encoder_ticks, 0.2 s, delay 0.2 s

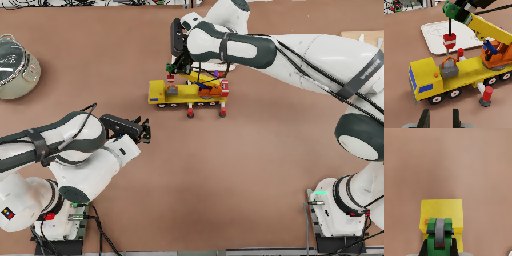R joints 65 25 -19 -100 50 140 -77, 445 79 234, -2 56 -83, 100 3 0, 23. L joints -42 -36 -26 -171 85 158 -125, 238 187 232, 75 -30 -59, -36 -93 2, 27. Camera -86 10 1033, 35 1 -94, -1 -100 -1
2792,2333,1831,907,2616,3645,1170,23,1572,1635,1756,108,3018,3847,630,27

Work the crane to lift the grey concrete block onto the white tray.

2793,2319,1834,898,2617,3643,1182,0,1572,1635,1756,108,3019,3847,630,26
